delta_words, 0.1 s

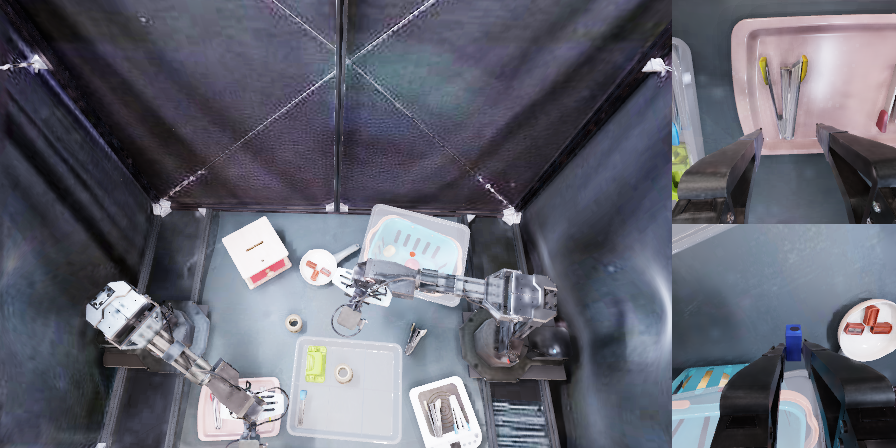R 69 1077 310, -10 100 1, -91 -9 41, 11. L -189 1183 50, 0 100 1, -100 0 -8, 43. Camera 1250, 1 90 44, 100 -1 0

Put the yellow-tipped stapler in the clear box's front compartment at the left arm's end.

R right 31 down 14 near 63 tipaway 1 ccw 8 tipleft 3 close 11 L right 1 down 12 tipaway 0 close 1
